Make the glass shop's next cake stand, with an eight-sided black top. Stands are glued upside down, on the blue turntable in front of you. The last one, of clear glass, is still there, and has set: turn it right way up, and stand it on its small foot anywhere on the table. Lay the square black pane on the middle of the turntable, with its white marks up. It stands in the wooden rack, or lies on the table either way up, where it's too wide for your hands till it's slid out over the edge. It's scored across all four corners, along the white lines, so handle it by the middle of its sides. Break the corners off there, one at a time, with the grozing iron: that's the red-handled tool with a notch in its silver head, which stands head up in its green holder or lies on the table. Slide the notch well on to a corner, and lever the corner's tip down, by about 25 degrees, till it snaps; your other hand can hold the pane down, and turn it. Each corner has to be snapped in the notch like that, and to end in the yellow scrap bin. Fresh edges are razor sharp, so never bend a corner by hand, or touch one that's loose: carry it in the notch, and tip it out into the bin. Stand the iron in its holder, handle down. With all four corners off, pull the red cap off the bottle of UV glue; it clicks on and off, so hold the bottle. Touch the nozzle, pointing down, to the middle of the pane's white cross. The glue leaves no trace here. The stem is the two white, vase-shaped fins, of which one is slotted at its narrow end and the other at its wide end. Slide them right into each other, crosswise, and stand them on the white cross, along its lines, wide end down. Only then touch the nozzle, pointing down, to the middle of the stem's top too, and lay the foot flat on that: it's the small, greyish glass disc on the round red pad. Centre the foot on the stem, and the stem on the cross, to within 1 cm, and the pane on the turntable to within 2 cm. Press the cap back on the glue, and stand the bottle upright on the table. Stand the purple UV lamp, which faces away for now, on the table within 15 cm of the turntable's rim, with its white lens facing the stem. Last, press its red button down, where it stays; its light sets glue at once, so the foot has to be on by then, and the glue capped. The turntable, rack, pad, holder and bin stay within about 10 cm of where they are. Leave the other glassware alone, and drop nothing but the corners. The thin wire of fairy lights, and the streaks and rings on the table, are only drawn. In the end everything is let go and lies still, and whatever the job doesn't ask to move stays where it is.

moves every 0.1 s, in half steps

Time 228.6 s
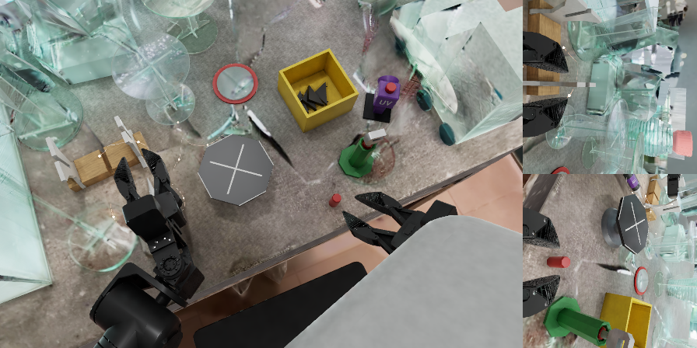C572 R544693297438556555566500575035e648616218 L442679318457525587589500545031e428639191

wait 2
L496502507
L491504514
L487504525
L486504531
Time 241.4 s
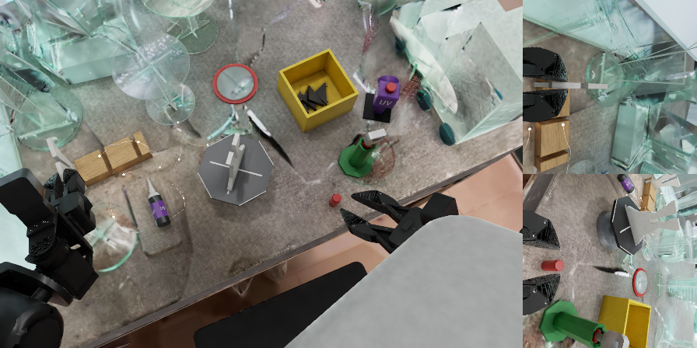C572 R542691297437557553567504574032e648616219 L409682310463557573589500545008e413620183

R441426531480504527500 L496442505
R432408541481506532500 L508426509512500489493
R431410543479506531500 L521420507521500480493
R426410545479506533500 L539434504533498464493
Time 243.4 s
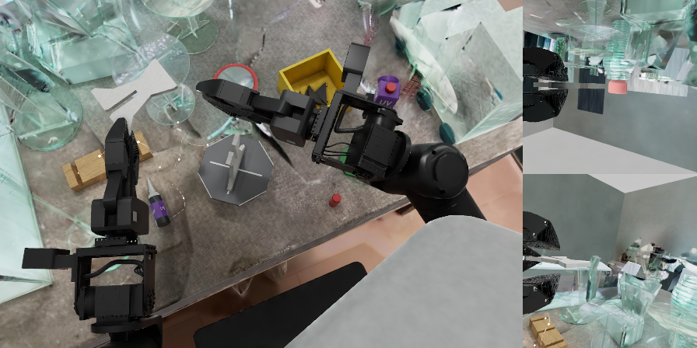C572 R479636328408510538516598514030e597656247 L450640317494494600496400494008e441642167

R473484506492498510500 L517482506511498480493
R485494499496498505500 L508488503505498491493
R495496503 L502494501
L498492499
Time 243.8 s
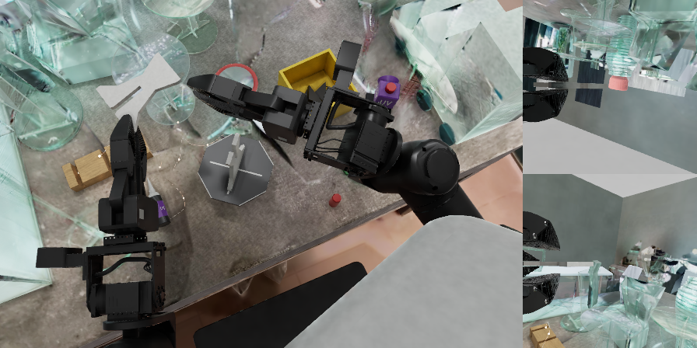C572 R476634328407507537512599511030e597656250 L452639318492491599488401491008e445645168

L498492499
L498494499
L497496501
L497494501
L498494499
L498496499
L498494499
L498496499
L498496499
L498496499
L498496499
L498496499
L498496499
L498496499
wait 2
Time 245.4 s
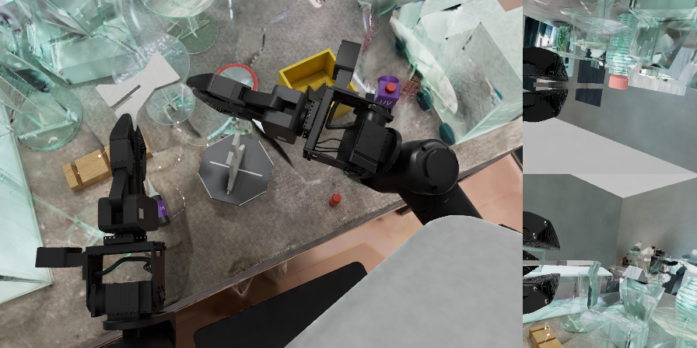C572 R476634328407507537512599511030e596656251 L452638318492491599488401490008e445645168

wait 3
R491500503
R480502508
R466502514
R458504520e492492544
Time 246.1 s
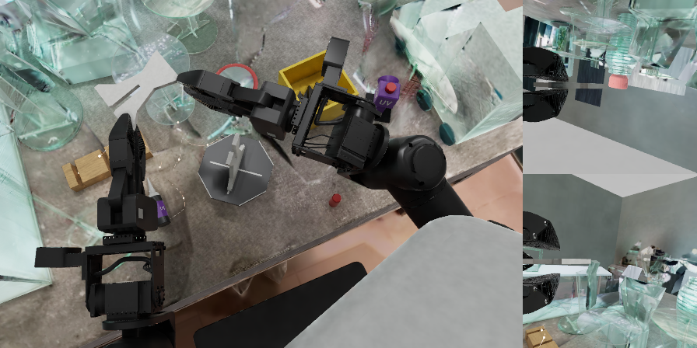C572 R471634331408507538511599511030e593656253 L452638318492491599488401490008e445645168

R463500515500502500500e504488546
R473504506
R484502497
R496502501
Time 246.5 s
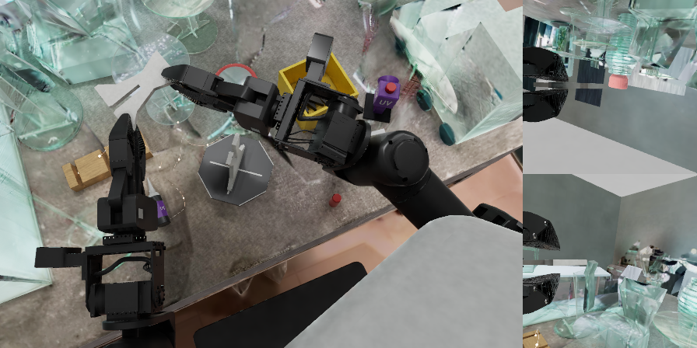C572 R466634333408507538512599511030e593654259 L452638318492491599488401490008e445645168

R500500500500500500470
R500500500500500500470
R500500500500500500479
R500500500500500500493
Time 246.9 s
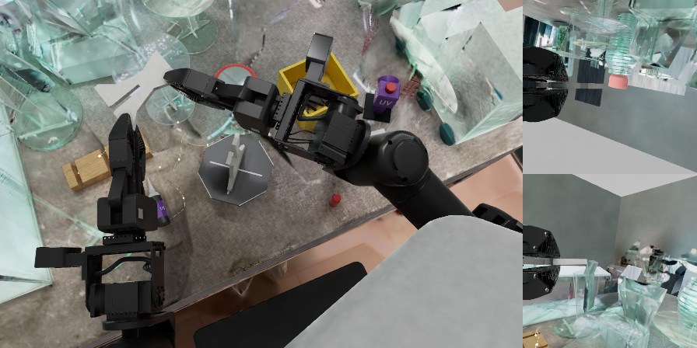C572 R466635333408507538512599511008e593654259 L452638318492491599488401490008e445645168

R500500500500500500492
R500500500500500500492
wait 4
L500500500500500500520
L500500500500500500520
L500502500500500500517
L500502500500500500507
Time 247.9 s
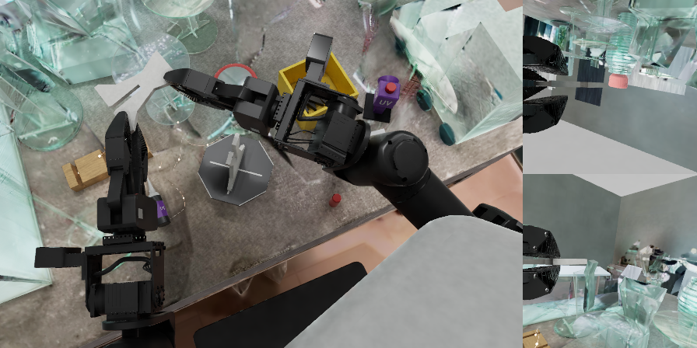C572 R466635333408507538512599511008e593654259 L452638318492490599488401490026e445645168

hold
hold
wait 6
L503500492
L504502482
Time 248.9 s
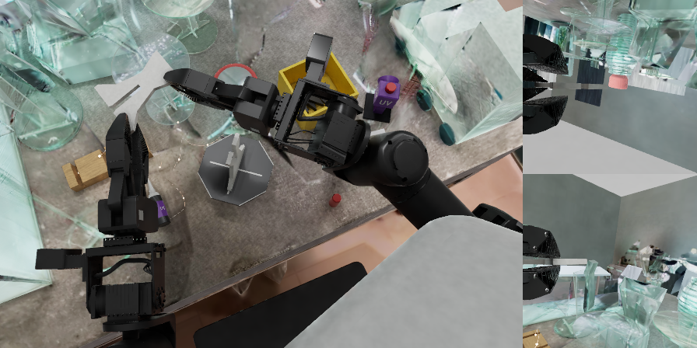C572 R466635333408507538512599511008e593654259 L452638317492491599488401490027e444644167

L503502465
Re521492520 L500504454
R506496496509496497492e534486530 L506510449503512522500
R511496487518492489492 L511516447509522543500
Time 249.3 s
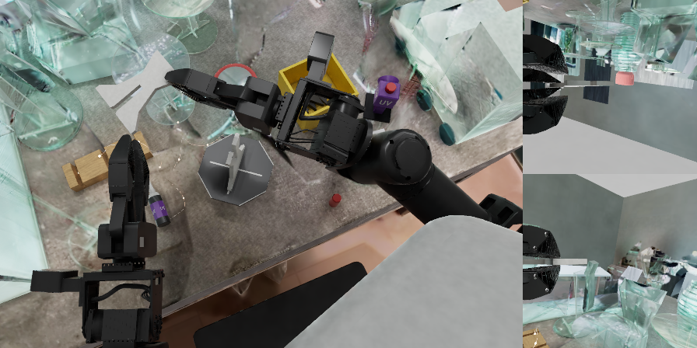C572 R467634332407507537514598515008e597652263 L454639308499486599497401486027e440638160

R525492481532486479492 L509526461510528558500
R533488475545480473492 L511530474509532562500
R540484480552482471492 L506526481511530563500e443452513
R540484480552482469492 L506524483513530563500e454460519
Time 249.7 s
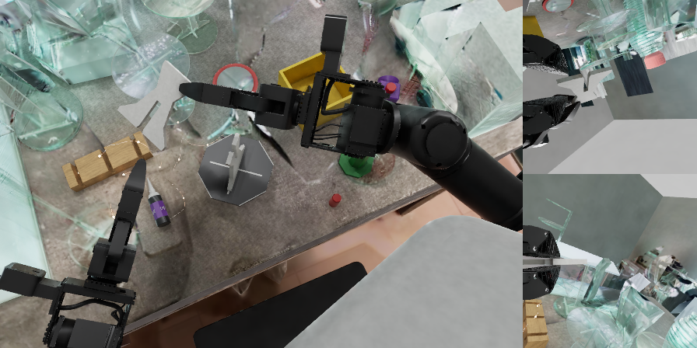C572 R473633327405514529526586543008e607646270 L457643302525483595532408475027e428626159

R534488480542482474492 L505524485513532563500
R529490489537486478492 L505520485513532563500
R520494492526492483492 L507520485514532561500
R513494494518494489492 L507520485514532561500
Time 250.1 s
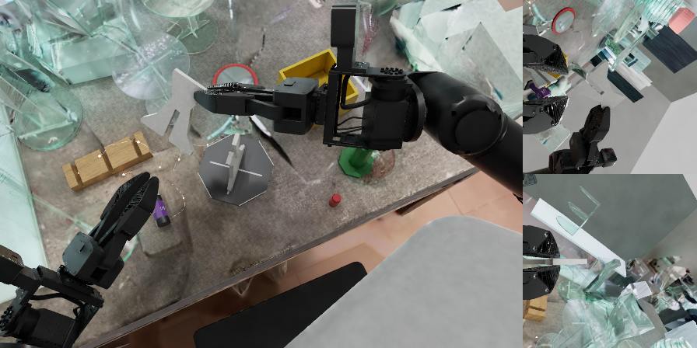C572 R479631323406523524533566568008e616638278 L460649297556494582563438453027e418617165

R513500492516494489492 L507520485514532561500
R515502492519494487492 L511520485513534563500
R526502485533488477492 L511522485511534563500
R535504478544482468492 L509520486512534561500e482476522
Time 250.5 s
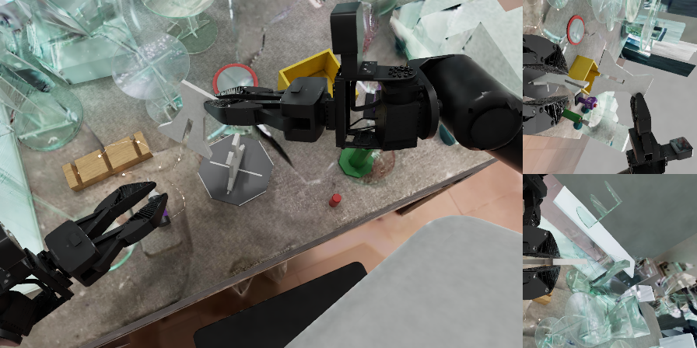C572 R483633320408533522535546581008e620632282 L463655293573519566568475432027e412609170

R537502478549482468492 L509520486514536559500e487486521
R537506476549482468492 L504514493515536557500
R532506479538486473492 L503522492515536557500
R526504485530488478492 L502524494515538557500
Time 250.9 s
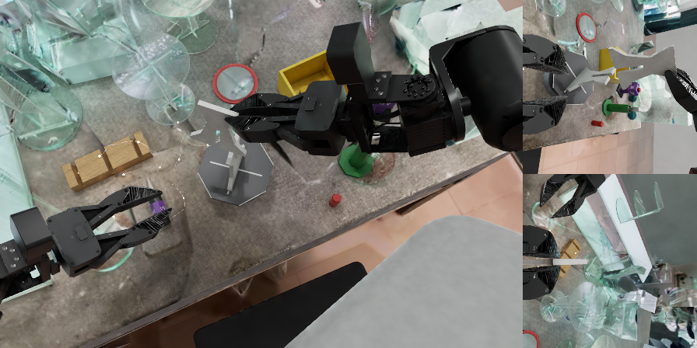C572 R490634315414545523531511594008e624623288 L463661290574547548550509414027e409608175

R518504491522492484492 L499526496512538554500
R512502496516496489492e495492509 L498522499513538551500
R506502500508498494492 L499518502510530539500
R499496502 L501514503508522528500
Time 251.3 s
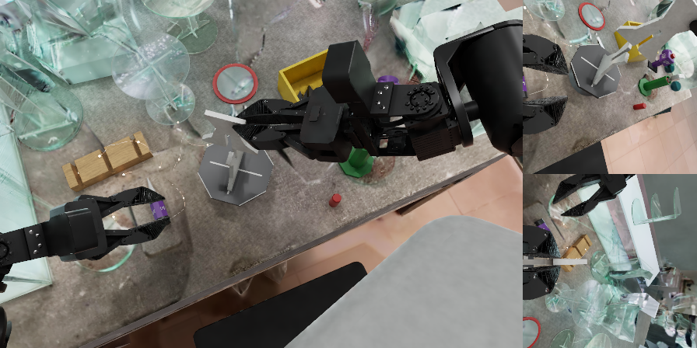C572 R492635313416549524528501596008e624621289 L462667289565567536524527407027e409610180

R501496504 L499512502506516521500
R501498504 L499510502504516518500
R501498504 L497516501505522525500
R501498504 L495522503508528532500
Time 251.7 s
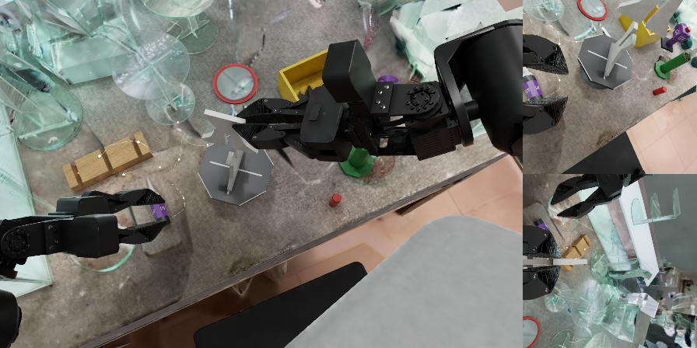C572 R492635313416549524528501596008e624621289 L460671289557577530505532406027e409612184

R501500504 L492530504512536542523
R501500504 L491536503511544550523
R501500504 L494538504511546550517e512532542
L494538506512548548506e513530538
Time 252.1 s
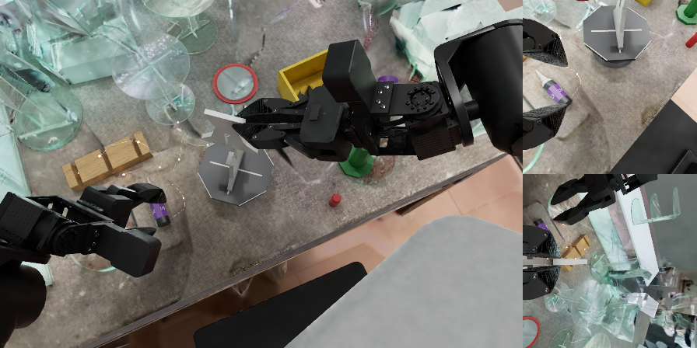C572 R492635313416549524528500596008e624621289 L456680289530593522459533415049e411617192

L494542506512548548500
L491542508512548548500
L492542504512550548500
L492542506510550545500
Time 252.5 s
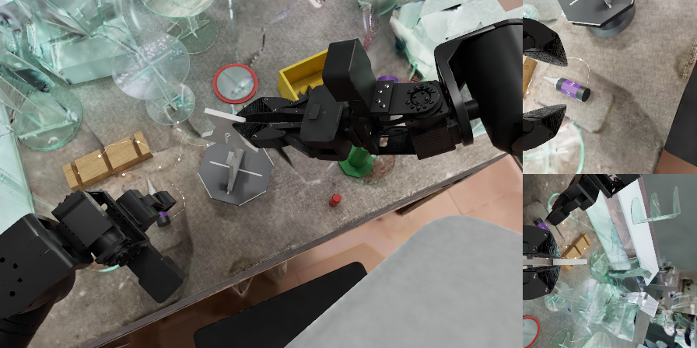C572 R492635314416549524528500596008e624621289 L453689290502597524423517439050e413621198

L497536503508542539500
L496528505506534532500
L501520503503526522500
L503512503504518514500
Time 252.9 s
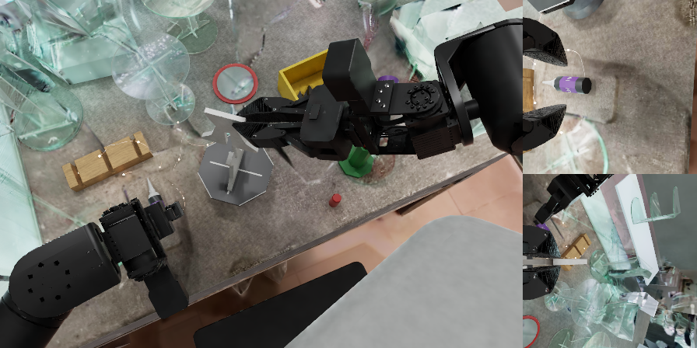C572 R492635314416549524528500596008e624621289 L451695291488595529409501458050e414623202

L501506503502508507500
L504500501
L503498503
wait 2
R500504500
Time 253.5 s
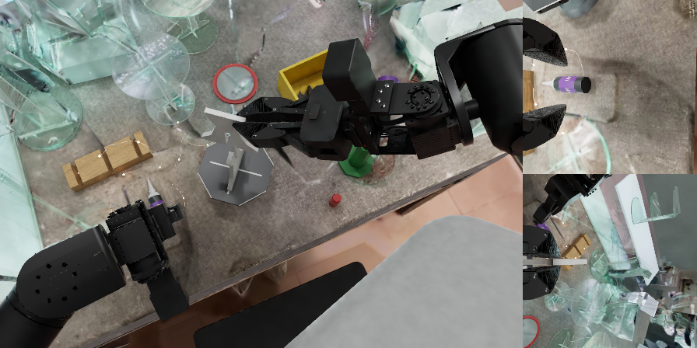C572 R492635314416549524528500596008e624621289 L451695291487594530408500460050e415623202

R502510501
R503514497
R503518497
R501514496
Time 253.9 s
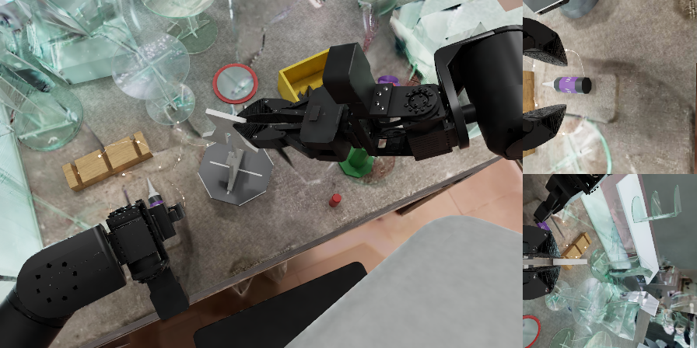C572 R492637314416549525528500596008e625621288 L451695291487594530408500460050e415623202

R501514496
R501514496
R501516496499498497492
R501512496
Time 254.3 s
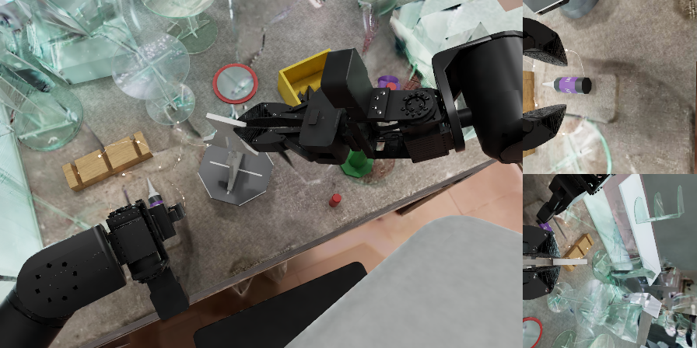C572 R492639314416549524528501596008e625622287 L451695291487594530408500460050e415623202

R502512501
R501512498
R501516496
R501516496
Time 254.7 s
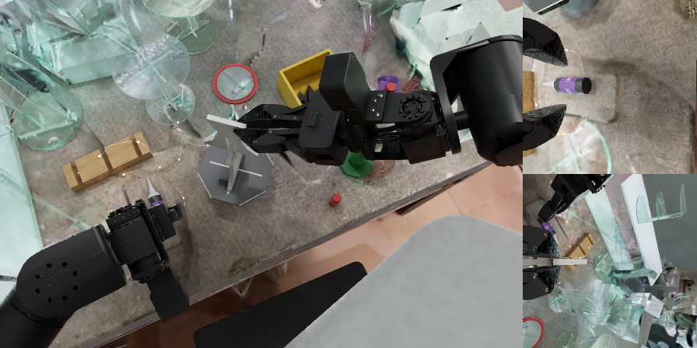C572 R492641314416549524528500596008e625622287 L451695291487594530408500460050e415623202

R503518499
R503516499
R503516499
R501516496
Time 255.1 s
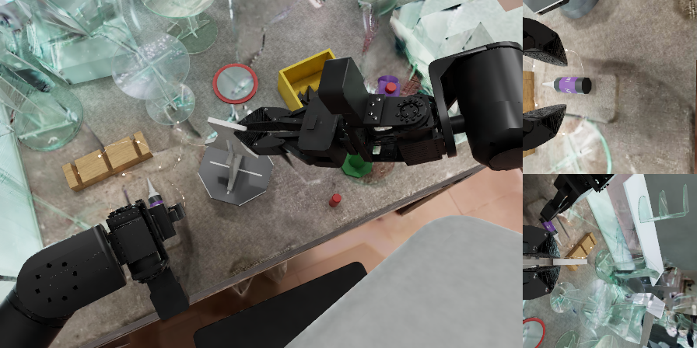C572 R492644314416549524528500596008e626623285 L451695291487594530408500460050e415623202

R501518496
R501518496
R503516499
R503516499
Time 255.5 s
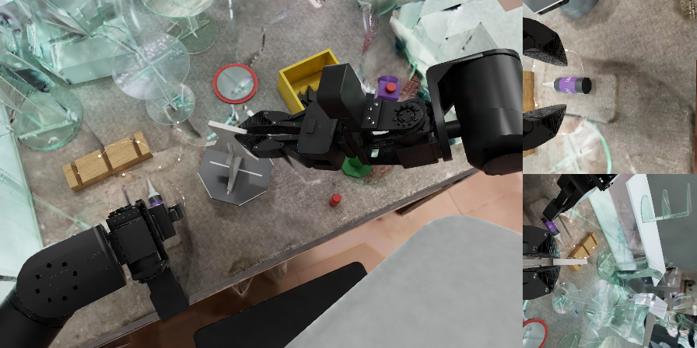C572 R492646314416549524528500596008e627624284 L451695291487594530408500460050e415623202

R501516498
R501518496
R501516496
R501516496
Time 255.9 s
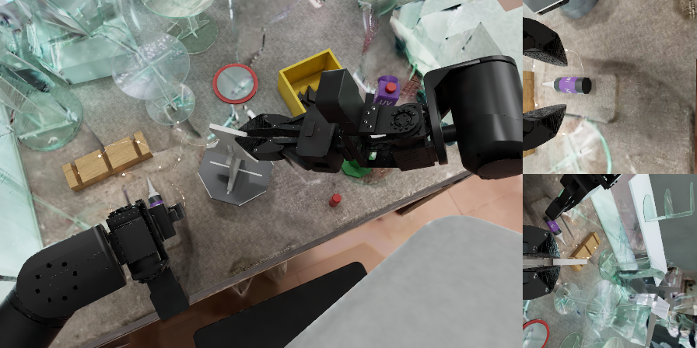C572 R492649314416549524528500596008e627624283 L451695291487594530408500460050e415623202

R503516499
R503516499
R503518499
R501518496
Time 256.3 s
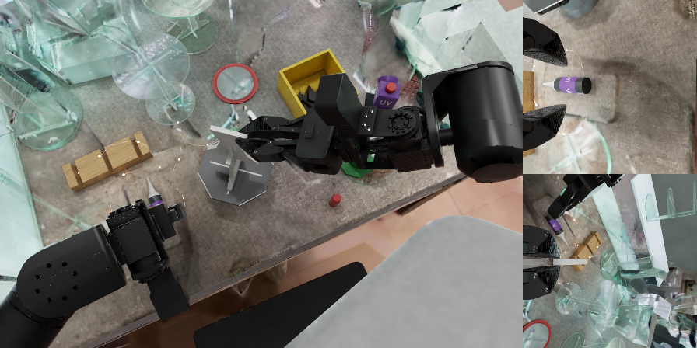C572 R492651314416549524528500596008e628625283 L451695291487594530408500460050e415623202

R501516496
R501516496
R501516498
R501516496
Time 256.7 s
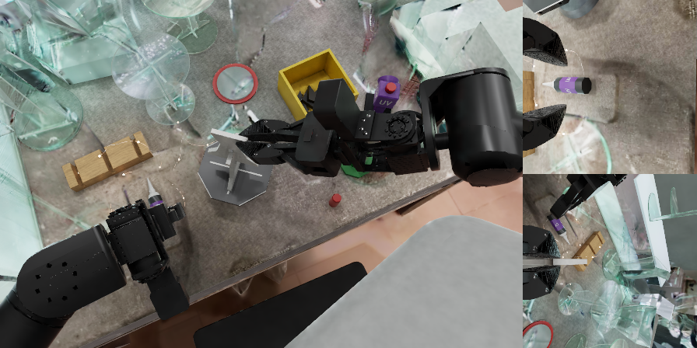C572 R492654314416549524528500596008e628625282 L451695291487594530408500460050e415623202

R501516498
R501516498
R501516496
R501516496
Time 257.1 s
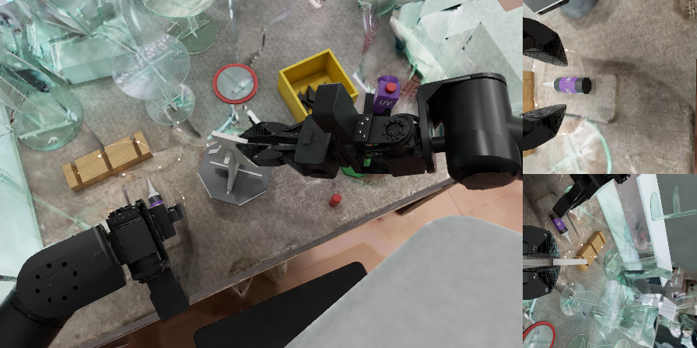C572 R492656314416549524528500596008e628626281 L451695291487594530408500460050e415623202

R501516496
R501516496
R501516496e499510489
R501516496e499510489
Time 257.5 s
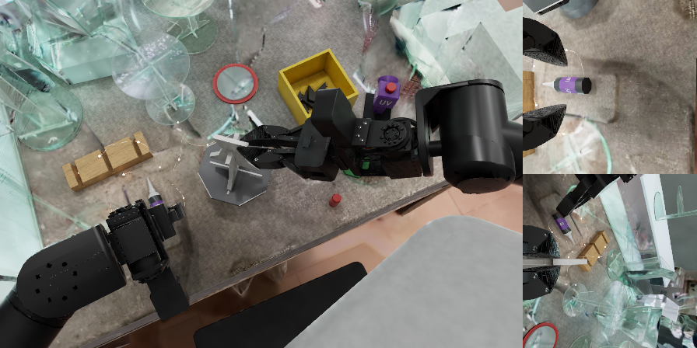C572 R492659314416549524528500596008e628627280 L451695291487594530408500460050e415623202

R501514498
R500512500
R499516496
R499516496
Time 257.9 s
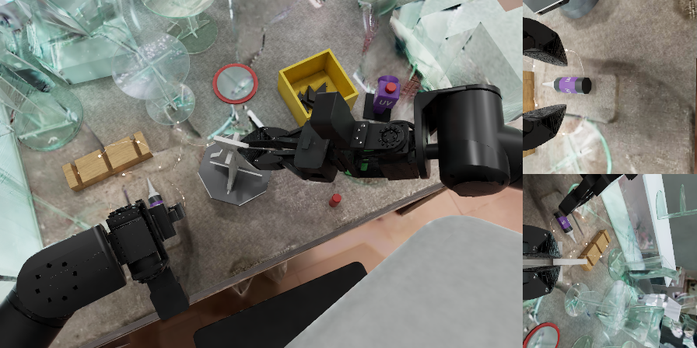C572 R492661314416549524528500596008e628628279 L451695291487594530408500460050e415623202

R499516496
R499514496
R499514496
R499514496
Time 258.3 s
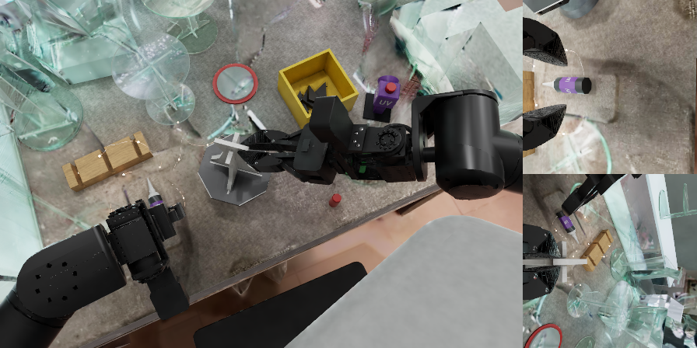C572 R492664314416549524528500596008e628629278 L451695291487594530408500460050e415623202

R499516496
R499514496
R499514496
R499514497
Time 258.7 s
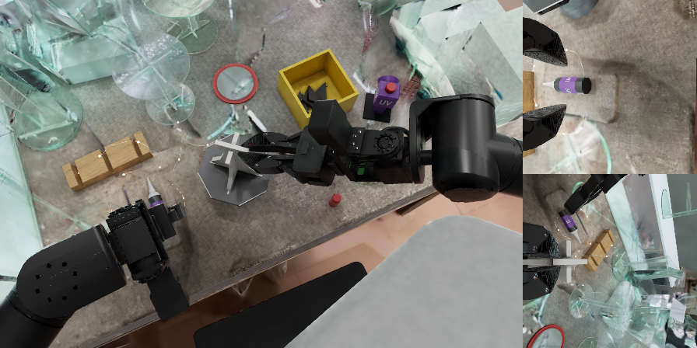C572 R492667314416549524528500596008e628629277 L451695291487594530408500460050e415623202

R499516496
R499510496
R499504496
R499502496
R499502496
R501502496
R501502496
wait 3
R501502498500500500516
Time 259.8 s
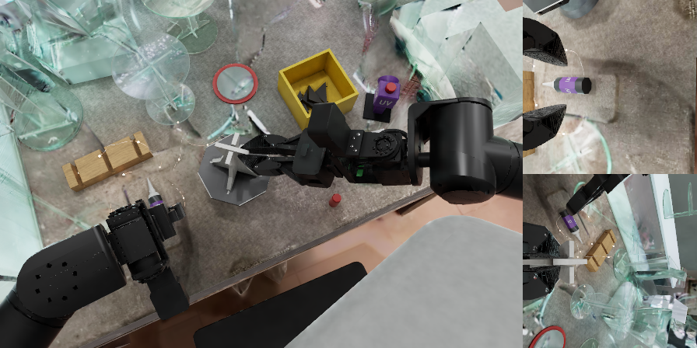C572 R492668314416549524528500596009e628630277 L451695291487594530408500460050e415623202

R500502500500500500516
R500502500500500500513
R501500503502500501506
hold
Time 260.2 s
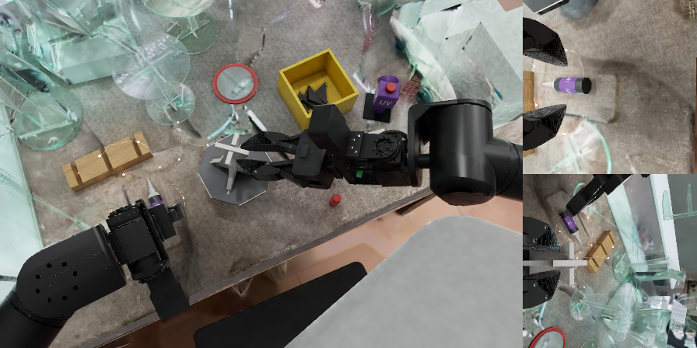C572 R492668314416549524527500596022e628630277 L451695291487594530408500460050e415623202

hold
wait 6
L499508502
L498518506
L497528508
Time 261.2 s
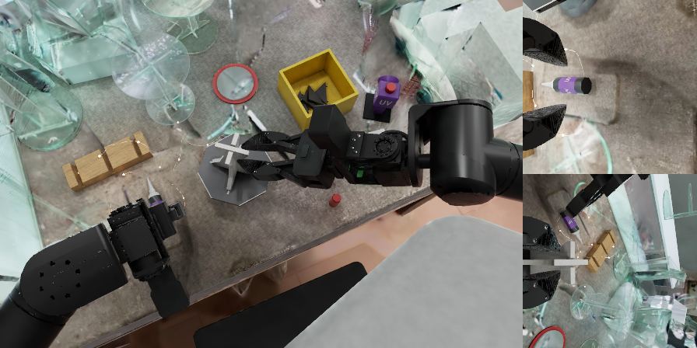C572 R492668314416549524528500596023e628630276 L451697292486594531408500460050e415624203

L497536508
L497538508
L500540506
L500534506
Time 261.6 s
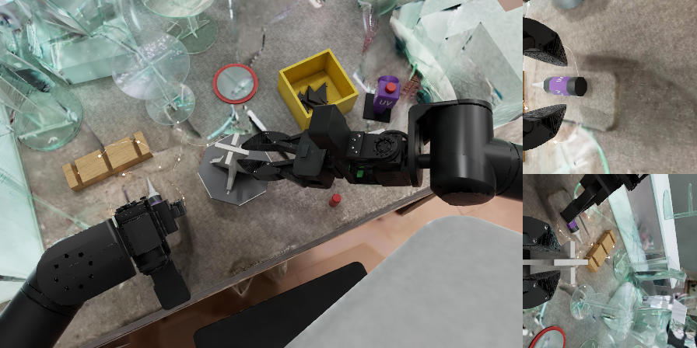C572 R492668314416549524528500596023e628630276 L450704295486594531408500460050e417626204

L499528502501502498500
L500516500
L497508495
L499504497497500501460
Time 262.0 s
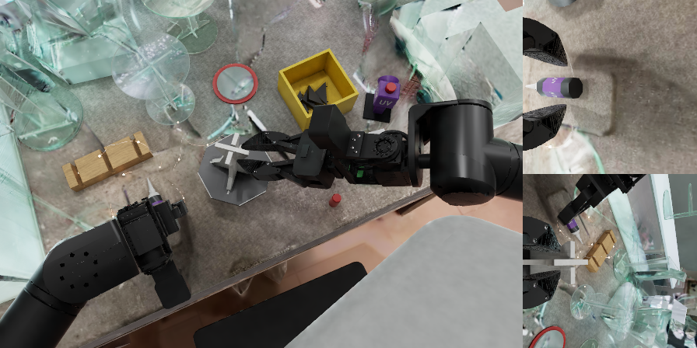C572 R492668314416549524528500596023e628630276 L450706295487594531408501461045e417627205

L499504497498500499460
L501502498500500500460
L498500499500500500475
L498500499500500500475
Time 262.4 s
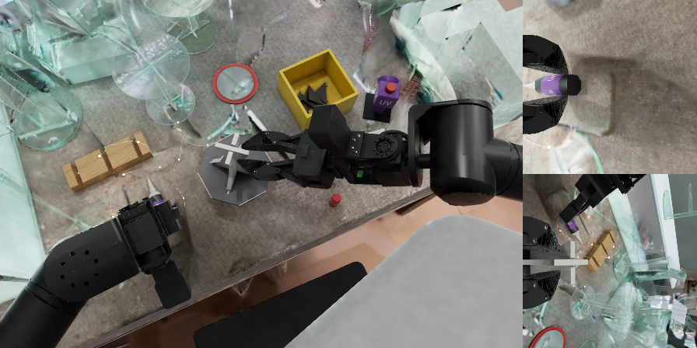C572 R492668314416549524528500596023e628630276 L451707295488594531408501461027e417627205

L499502497500498500475
L496502499
L497500497
L499500497
hold
R504498499 L498482499
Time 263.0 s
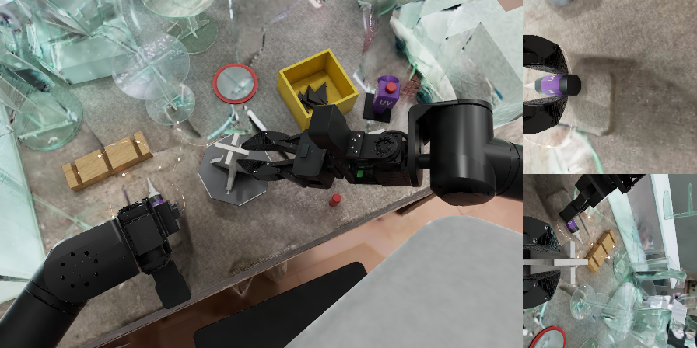C572 R493668314416549524528500596023e629629276 L451706294487594530408501460027e417627205

R507494498 L498462499
R521484492 L504432508494494492490
R533478488 L513416511489488484490
R547474516493506496540 L523408525482476473490
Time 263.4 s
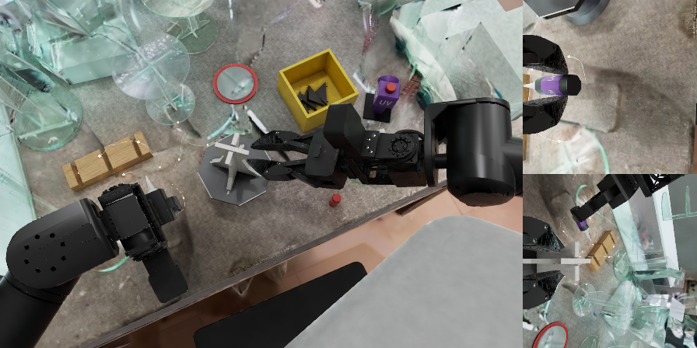C572 R498666313417550524528501596027e633625276 L454693294495598521411506454027e416624209

R553470543484512491540 L536414526475468462490
R540474585484516486540 L537414533473466460490
R521482608484518484540 L537416529471466461490
R492496613489518484531e417528559 L539418528471466459490
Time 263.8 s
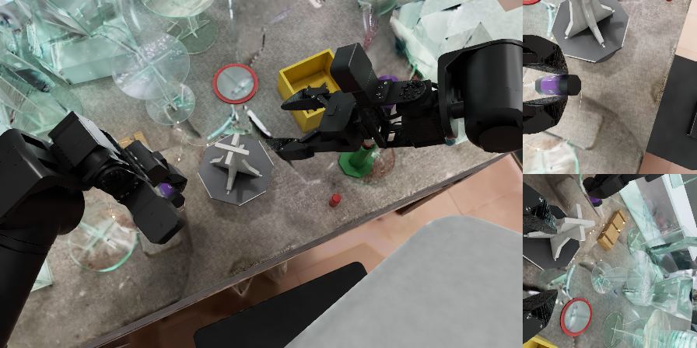C572 R506664329427563525540510591078e629622283 L464676298523597500429517432027e419622219

R473508609491514482520e397530563 L539418528471466459490
R458526596492512487508 L537420527471466459490e497470535
R457538593494512485500 L542418526472466457490e491464528
R459560575495514484500 L532424523471466459490
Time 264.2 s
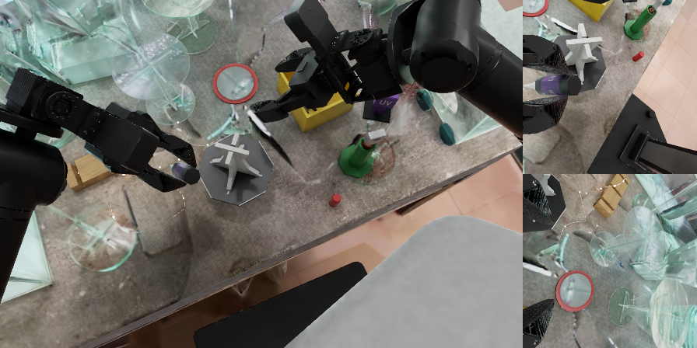C572 R500671347436572527548510587092e611626294 L472661302551586490451519415027e419618226

R454564569498514487500 L534426524471464459490
R457576562497514489500 L538424525474464458490
R458576562499514489500 L539424528476464456490e494490498
R458574556499512489500 L542444531477466455490e496496494
